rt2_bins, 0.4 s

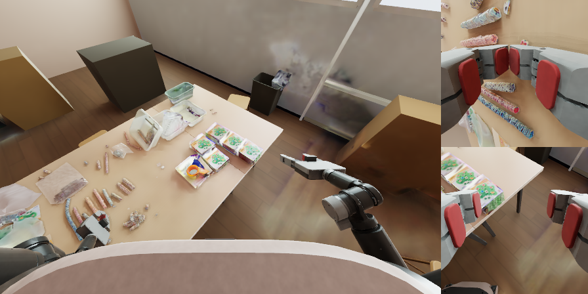R 536 -398 326, 74 1 -67, 1 -100 -1, 105. L 310 717 10, 53 47 -70, -54 -46 -71, 12. Base. Camera 80 -1 1004, 61 0 -79, 0 -100 0

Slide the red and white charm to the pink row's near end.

0 128 128 128 128 128 128 2 131 128 128 128 128 132 226 128 128 128
